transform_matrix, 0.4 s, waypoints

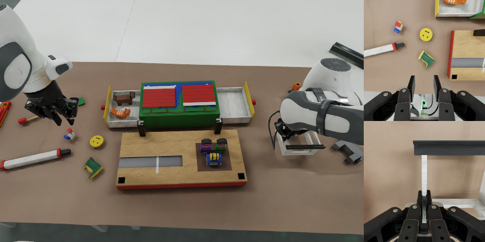R 454 -377 92, -1 -1 -100, 5 -100 1, 7. L 379 349 264, 0 0 -100, 7 -100 0, 34. Camera -2 -10 827, 57 2 -82, 4 -100 0
right matrix: 0.998 0.055 -0.007 0.454 0.055 -0.998 -0.007 -0.377 -0.007 0.007 -1.000 0.092; gripper: 0.007
left matrix: 0.997 0.072 0.003 0.379 0.072 -0.997 -0.003 0.349 0.003 0.003 -1.000 0.264; gripper: 0.034

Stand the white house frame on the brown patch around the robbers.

right matrix: 0.998 0.068 0.000 0.418 0.068 -0.998 0.001 -0.250 0.000 -0.001 -1.000 0.223; gripper: 0.000
